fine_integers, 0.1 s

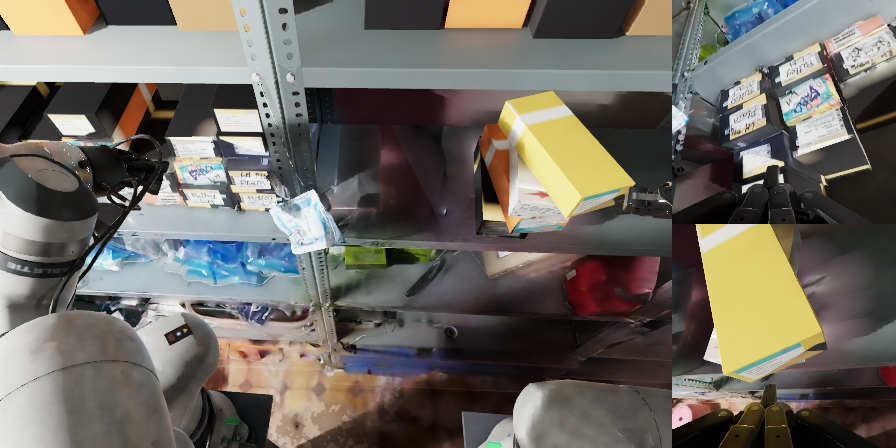R 340 -404 252, 50 25 -83, 1 -96 -28, 0. L 364 374 273, 70 -23 -68, 44 89 15, 0. Camera -93 11 806, 55 7 -83, 9 -100 -3
34047,-40432,25181,-27649,866,-7505,0,36362,37419,27338,5980,22398,-597,28

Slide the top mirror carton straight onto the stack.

34189,-41761,24570,-26996,1056,-7568,1,35574,33981,27065,7410,22413,-752,18
